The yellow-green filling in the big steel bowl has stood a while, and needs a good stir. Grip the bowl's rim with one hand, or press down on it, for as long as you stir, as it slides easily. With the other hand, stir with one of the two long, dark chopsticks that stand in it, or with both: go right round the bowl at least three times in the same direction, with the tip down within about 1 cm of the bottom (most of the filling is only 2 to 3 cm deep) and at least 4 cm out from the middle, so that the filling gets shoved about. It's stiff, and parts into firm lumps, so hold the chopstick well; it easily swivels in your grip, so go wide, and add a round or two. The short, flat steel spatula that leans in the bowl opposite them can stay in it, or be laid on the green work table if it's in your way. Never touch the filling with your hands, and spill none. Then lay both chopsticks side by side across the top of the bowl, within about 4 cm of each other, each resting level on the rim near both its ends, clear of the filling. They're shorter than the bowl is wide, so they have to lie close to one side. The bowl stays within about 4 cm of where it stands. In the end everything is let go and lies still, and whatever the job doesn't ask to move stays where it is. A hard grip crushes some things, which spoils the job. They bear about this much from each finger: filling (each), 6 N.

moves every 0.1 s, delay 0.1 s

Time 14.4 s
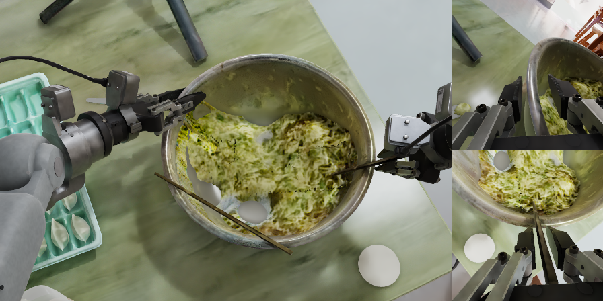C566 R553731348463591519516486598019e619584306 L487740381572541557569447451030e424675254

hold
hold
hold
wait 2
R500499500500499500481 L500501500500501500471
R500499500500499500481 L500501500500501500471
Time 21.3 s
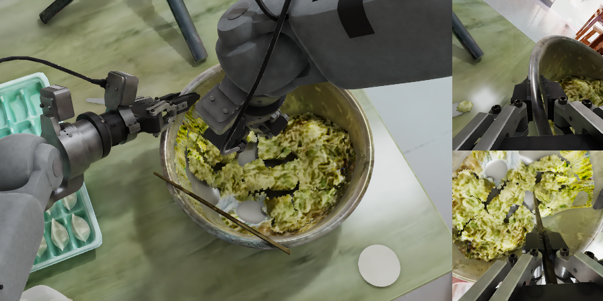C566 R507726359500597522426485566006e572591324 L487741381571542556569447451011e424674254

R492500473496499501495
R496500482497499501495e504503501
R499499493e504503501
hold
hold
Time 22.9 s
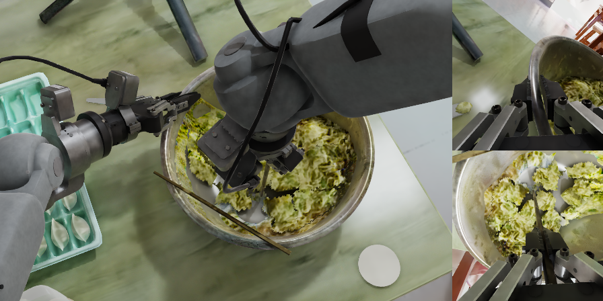C566 R516726347511598518429495570006e573589323 L487740381572541556569447451011e424674254

R525499505500509496495e501492497
R524500505500507496495e498490497
R517500511501504497495
R511500514502502498495
R505500517503500499495
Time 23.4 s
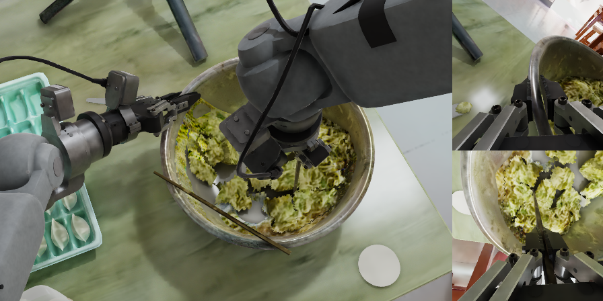C566 R526726349518597516438499578006e574586323 L487740381572541556569447451011e424674254

R501500520504500500495e490495498
R498500522504501500495e488495498
R496499520504500500495
R495499520504497500495
R495500521504494500495
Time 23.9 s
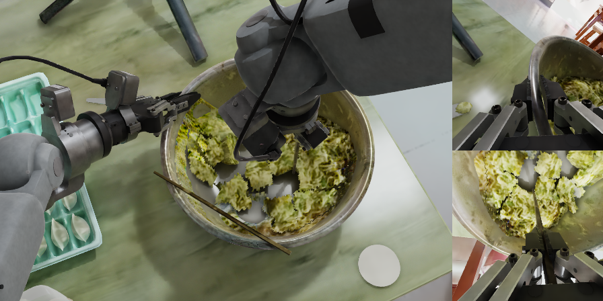C566 R526726356519596520438495579006e571586323 L487740381572541556569447451011e424674254

R492500522505492500495
R489500523505491501495
R481500522506492502495
R476500520506493503494
R471501510504495504491
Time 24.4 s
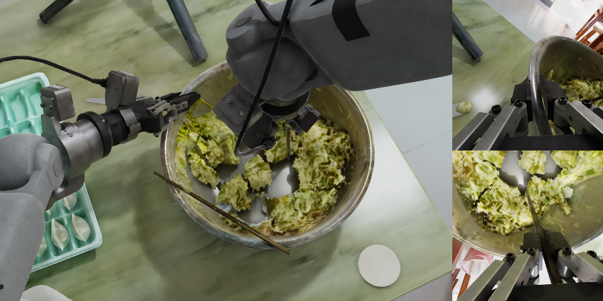C566 R521726364515595529428491569011e567586323 L487741381571542556569447451011e424674254

R468501501502497506489
R469501490500498506488e501509503
R476501482498499504491e504509503
R484500478496500503495
R487500477496499503495
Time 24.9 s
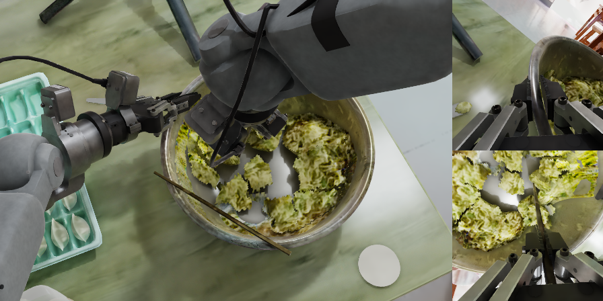C566 R509726362508595530426485566006e565589323 L487740381572541556569447451011e424674254

R492499477496499502495
R498499476496499501495
R500499486
R500500496
hold
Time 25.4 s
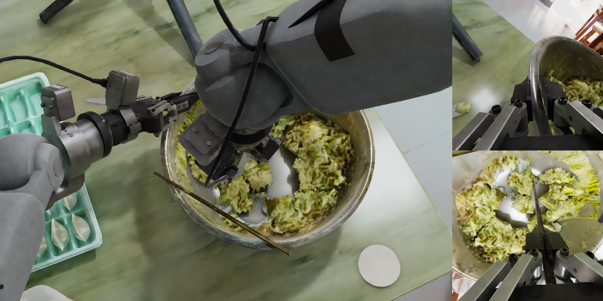C566 R506726352505597525426487566006e567589323 L487740381572541556569447451011e424674254

hold
R501499499503501497495
R503498497506502493495
R507499491503500494495
R513500489499499497495
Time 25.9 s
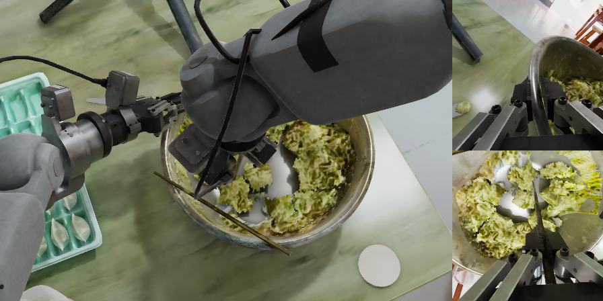C566 R506725351510595529426488566006e563588323 L487740381572541556569447451011e424674254

R520500491497500497495
R521500489497500497495
R522500493498500497495
R523500496498500496495
R524500502499500495495
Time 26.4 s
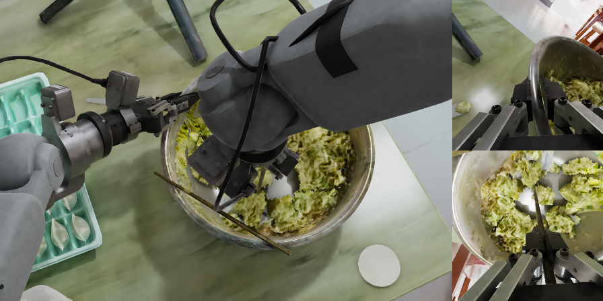C566 R515725347515596525425494566006e566586322 L487740381572541556569447451011e424674254

R525500507500500496495
R523500513501500496495
R521500518502500496495
R512500524504500498495
R506500526505501499495
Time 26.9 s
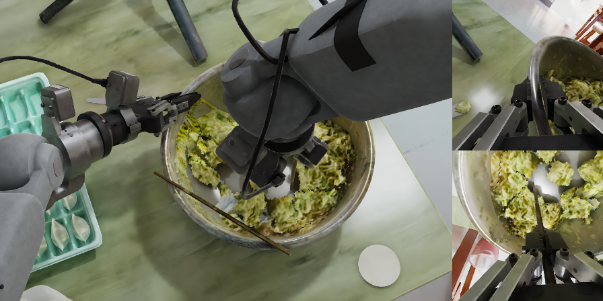C566 R526725352521594526425498566006e567584322 L487740381572541556569447451011e424674254

R499500525505501500495
R496501524505500500495
R491501522505500501495
R488501519504500502495
R488500515503500502495
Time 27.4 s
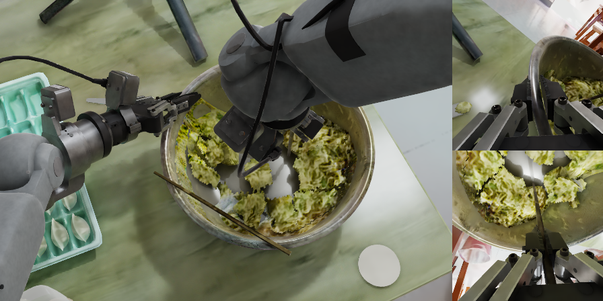C566 R524725363521592534426492566006e565586323 L487740381572541556569447451011e424674254

R489500514503500501495
R487500511503500502495
R484500508503500503495e498508502
R481500502502500503495
R477500497500499504495
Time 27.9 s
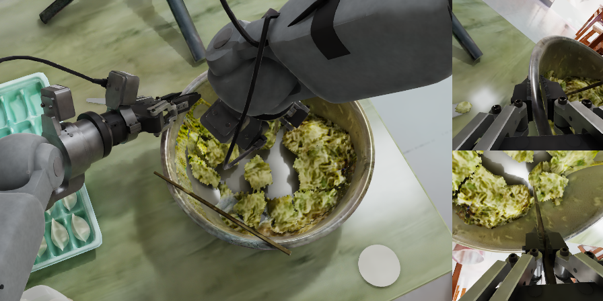C566 R519726368519591538426487566006e563589323 L487740381572541556569447451011e424674254

R478500491499499504495
R479499487499499504495
R482499483498499503495
R485500480497499502495
R487500479497498502495
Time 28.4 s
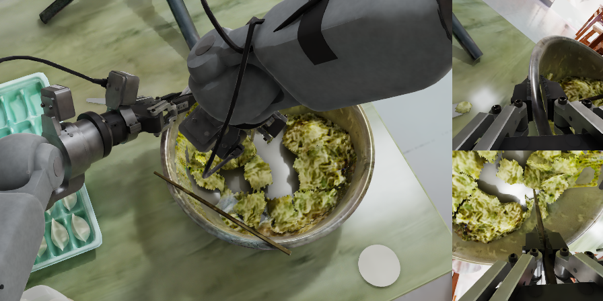C566 R510725364514592537427484566006e562590323 L487740381572541556569447451011e424674254

R489500477496498502495
R493500477496499501495
R498499479496500500495
R500500487
R500499496
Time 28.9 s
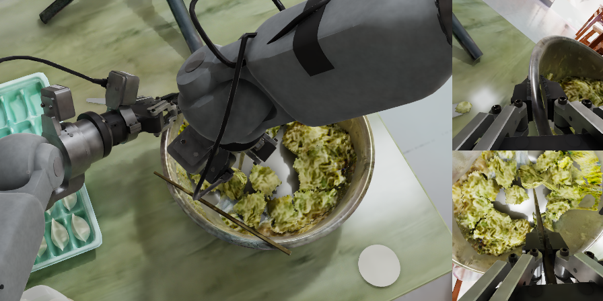C566 R507726354511594531426487566006e562589323 L487740381572541556569447451011e424674254

hold
hold
R504500496497509503495
R507500492494519505495
R509501490494521503495
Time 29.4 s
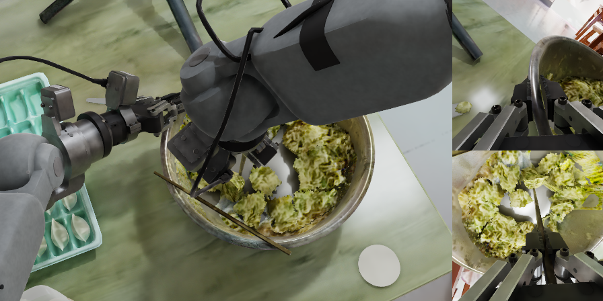C566 R508725352512596527433488573006e564589323 L487740381572541556569447451011e424674254

R509500488496519501495
R514499491497509498495
R521498496498501496495
R523500498499494496495
R524500500499488496495e494481493
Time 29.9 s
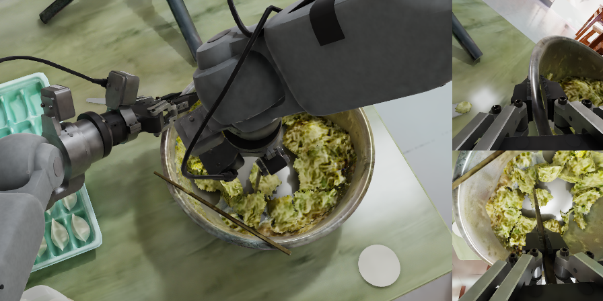C566 R514725346516597517448494585006e565586322 L487740381572541556569447451011e424674254

R526500506500485495495e492481492
R527499515502484494495
R522500520502487495495
R516500524503489496495
R506500528505494498495
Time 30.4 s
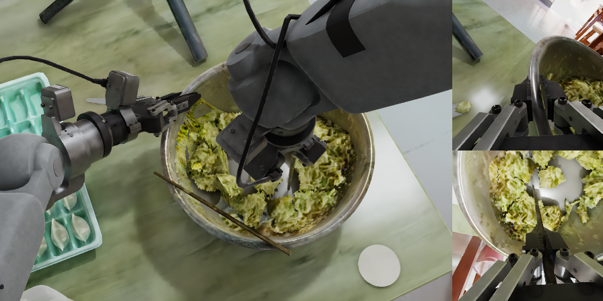C566 R525725352519596523428497569006e563580320 L487740381572541556569447451011e424674254

R499500529506499499495e505511505
R490500527506500501495e506515507
R483502522505501503495
R475501516504500504495
R470501510503499505495
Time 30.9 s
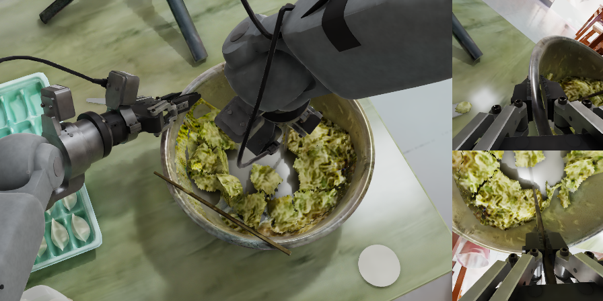C566 R522726364517593532426491567006e563584322 L487740381572541556569447451011e424674254

R469500499502499505495e499511504
R471500490500500505495e501511504
R475501479497500504495
R482501475496499503495
R490501472495499502495
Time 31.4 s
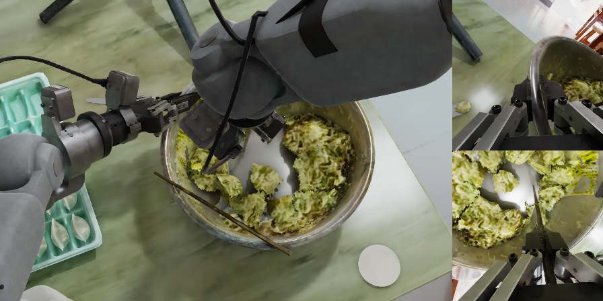C566 R508725361510594533427485566006e562587323 L487740381572541556569447451011e424674254

R498500471495499501495
R501499483
R500499494
hold
hold
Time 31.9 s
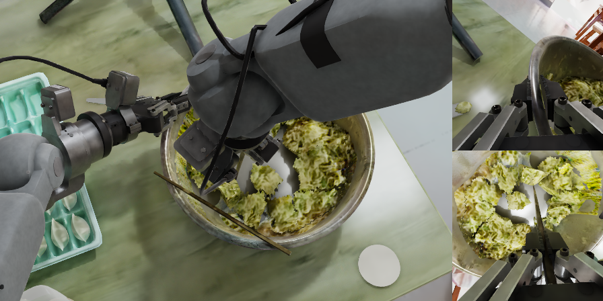C566 R507726353508596528426487566006e563587323 L487740381572541556569447451011e424674254

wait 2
R506500491498505499495
R512500482495510499495
R518500483495506498495
R523500488496501497495
R528500496498500495495
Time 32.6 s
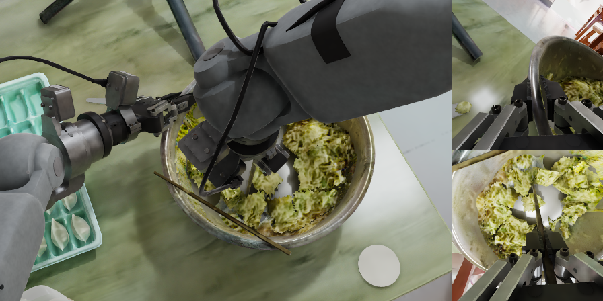C566 R512725347512597522432492573006e566586323 L487740381572541556569447451011e424674254

R531500502499500495495
R529501511500497495495
R528501518502496495495
R517500526504495497495
R508500531505494498495
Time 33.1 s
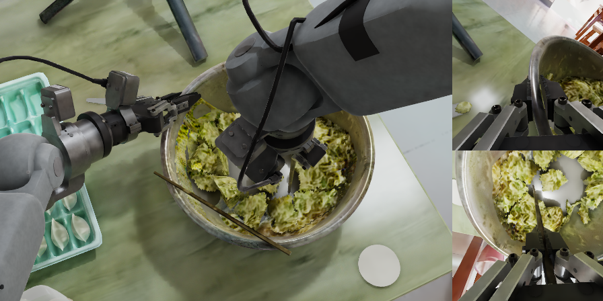C566 R525725350519596522428498570006e568584322 L487740381572541556569447451011e424674254

R499500532506496499495
R493501530506499500495
R484502525506500502495
R478502522506500503495
R470502511504500505495
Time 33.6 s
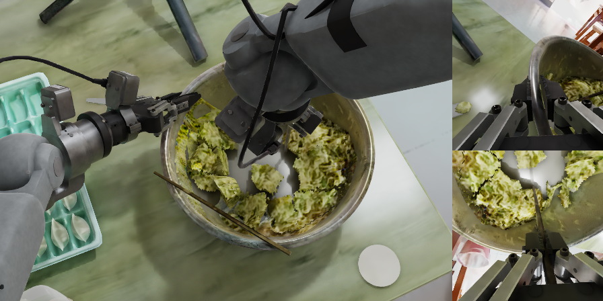C566 R522725364518593533426491566006e565585322 L487740381572541556569447451011e424674254

R466501503502499506495e497513504
R469501489499499505495e500511503
R472501480498500505495
R481501473496499503495
R489501468494498502495
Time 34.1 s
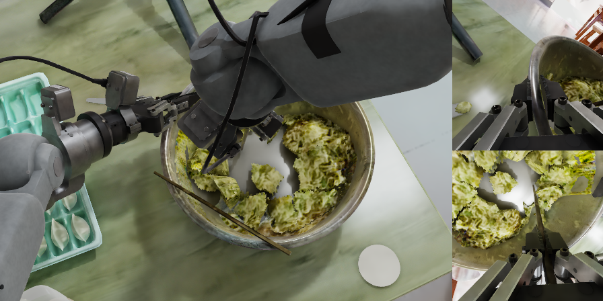C566 R508725362510594534427484566006e564589323 L487740381572541556569447451011e424674254

R501500468494504501495
R509499470493509500495
R516500477494505498495
R521499484496501497495
R528500491497500496495
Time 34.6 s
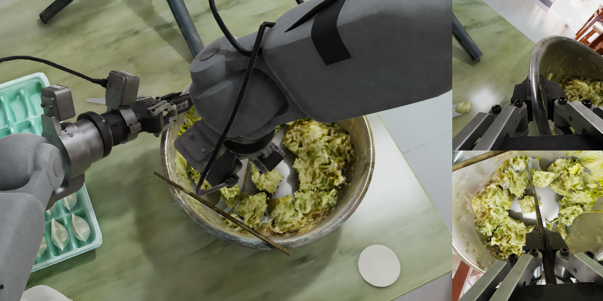C566 R510725348512597523432491572006e567588323 L487740381572541556569447451011e424674254

R531501497498500495495
R531500507500498495495e502489496
R529500514501496495495e500489496
R522500523503494495495
R514501528504493497495
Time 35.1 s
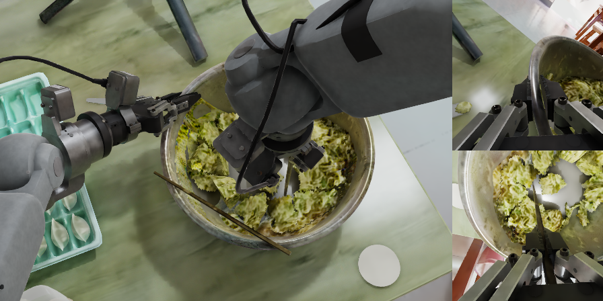C566 R524725349518596522428498570006e570584322 L487740381572541556569447451011e424674254

R504500531505496499495
R498501532506500500495
R489501528506505502495
R485502524506510503495
R476502518505514506495
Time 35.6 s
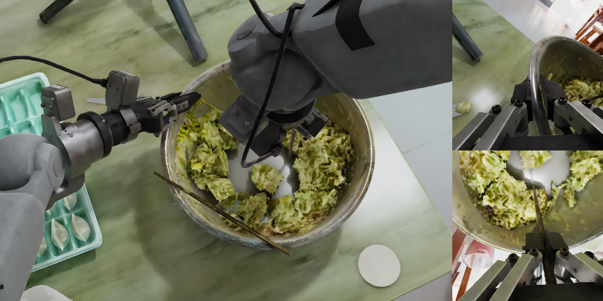C566 R525725363519593530429492570006e567586323 L487740381572541556569447451011e424674254

R472502515505517508495
R470502505503517508495
R468502495501515508495
R471501486498509507495
R480498485499504504495
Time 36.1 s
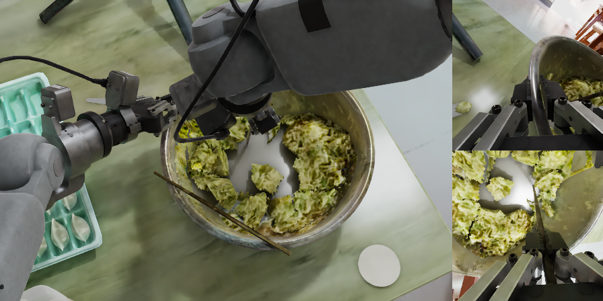C566 R510726365515594529454481587006e562591324 L487740381572541556569447451011e424674254

R490499480497502502495e489490495
R498499476496499500495
R502500486
R501501496
hold
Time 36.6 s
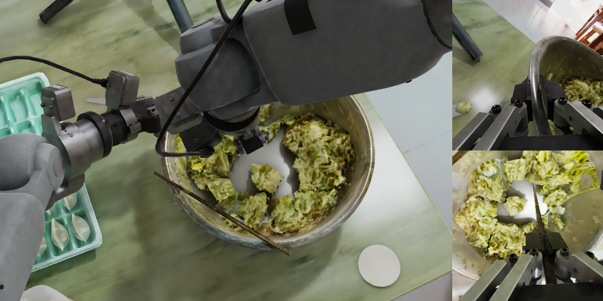C566 R506726356513596524457483589006e560587322 L487740381572541556569447451011e424674254

hold
R503487498499501503495 L500500500500500500525
R506474495499503505495 L500500500500500500525
R510461493498507510495 L498497502499499500520
R512457488496509514495e550463486 L496494505499499499506
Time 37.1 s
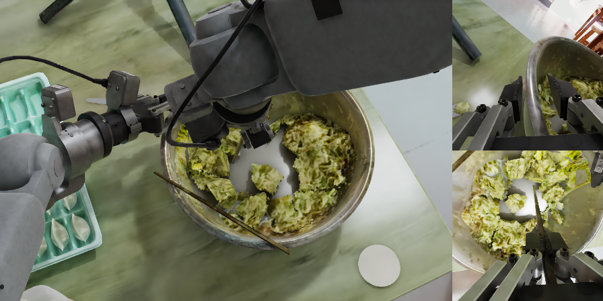C566 R508719355509597523461482591006e568584321 L488740381572541556569447451032e424674254

R517464489495513521495e566471483 L493490507499498498500
R522473490495516524495 L490489508498497498500
R526489485492520527495 L489488509497497498500
R519497481491521531495e591526474 L488486510497497497500
R516507477490521532495e583538469 L486487510498496497500
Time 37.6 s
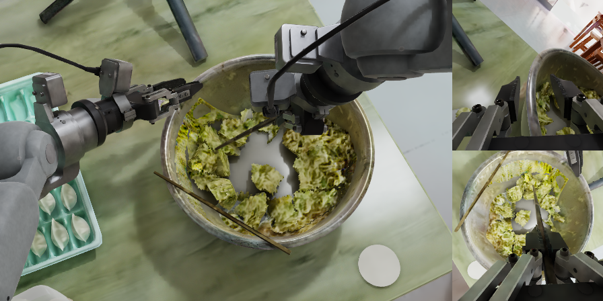C566 R516704350470594517499481598006e606580311 L486735384572540556568442455035e423673255

R513512475490521532495 L485489509498495497500
R503522472489522532495 L485490509497495496500
R494530471489522531495 L487489508498496496500
R486536470490520529495 L487491508498496497500
R480538471490519528495 L488494507498496498500
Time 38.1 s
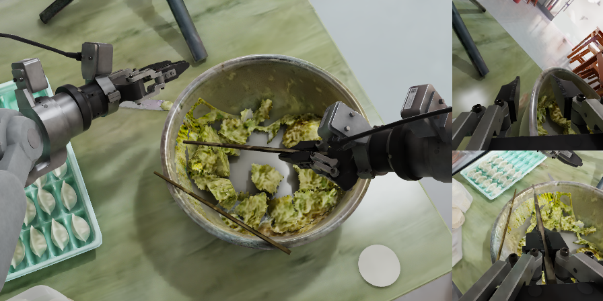C566 R515711340428564528541508591006e634603298 L481728388571537559566435462035e422672256

R482533476492514520495 L490495505499497498500
R487528481494510513495 L492496503
R492513492497505507495 L493499502e495494501
R499508496 L494500502e495495501
R500501502 L495503500
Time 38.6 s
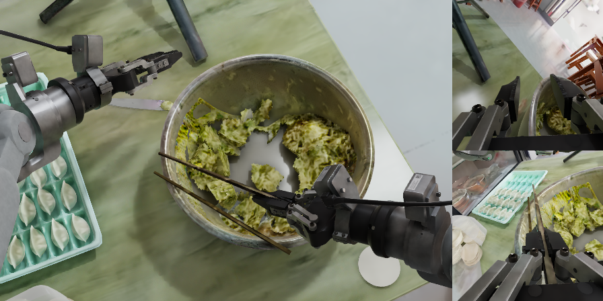C566 R508722332419545537553529580006e629621305 L478725390571536561565433464035e422671256

L497503500
L496503500
L497503500
L497502500
L498501500
hold
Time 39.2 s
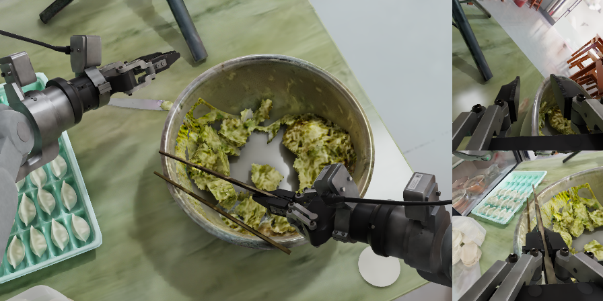C566 R508723332419545538553529580006e628622305 L478726390570536561565433465035e421671256

hold
hold
R501508499500500501507
R502516498501500502500
R504525496
R503528495501501501500
